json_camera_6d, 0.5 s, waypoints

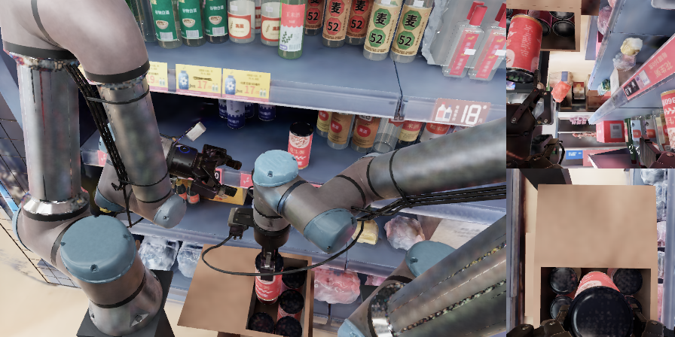R 39 224 784, 0 74 67, 16 -67 73, 66. L -34 25 812, 94 31 16, 9 -67 74, 88. Camera 373, 0 -74 -67
{"right": {"position": [0.039, 0.224, 0.784], "rotation": [-0.987, -0.107, 0.122, 0.162, -0.666, 0.728], "gripper": 0.066}, "left": {"position": [-0.034, 0.025, 0.812], "rotation": [-0.338, 0.674, 0.657, 0.093, -0.670, 0.736], "gripper": 0.088}}

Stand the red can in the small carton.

{"right": {"position": [0.036, 0.301, 0.856], "rotation": [-0.987, -0.107, 0.123, 0.163, -0.666, 0.728], "gripper": 0.026}, "left": {"position": [-0.034, 0.025, 0.812], "rotation": [-0.338, 0.674, 0.657, 0.094, -0.671, 0.736], "gripper": 0.087}}
